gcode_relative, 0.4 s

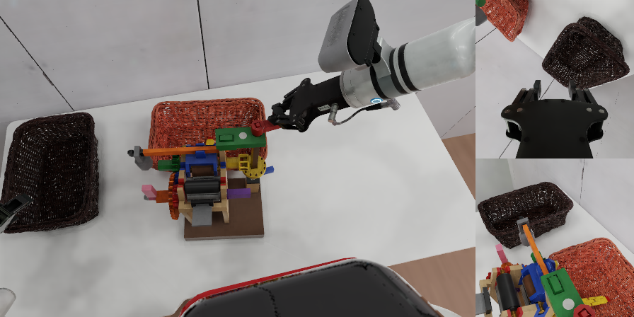R 404 -96 337, 34 58 -74, 86 -50 0, 17. L 353 368 267, 69 -17 -70, -33 79 -52, 42. Camera 112 38 792, 44 -10 -89, -21 -98 0

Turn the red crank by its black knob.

T1 G91 G1 X18.7 Y14.6 Z-0.2 A0.0 B0.0 C0.0 S11.7
T2 G91 G1 X0.0 Y0.0 Z0.0 A0.0 B0.0 C0.0 S41.8
